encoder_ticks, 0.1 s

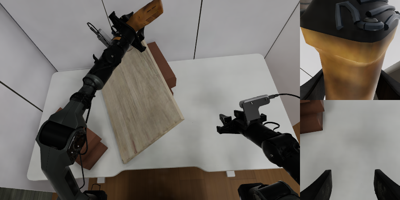R joints 14 53 -26 1 19 3, 260 -229 207, 70 22 -68, 23 -97 -8, 50. L joints -19 115 -102 -51 0 -77, 585 79 380, 92 -36 -15, 34 56 76, 55. Camera -4 -1 859, 47 7 -88, -4 -99 -10
2203,2652,1754,2062,2260,2084,50,1827,3355,885,1462,2047,1168,55

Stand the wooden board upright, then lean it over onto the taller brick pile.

2187,2631,1724,2024,2244,2080,50,1829,3358,884,1465,2050,1167,15
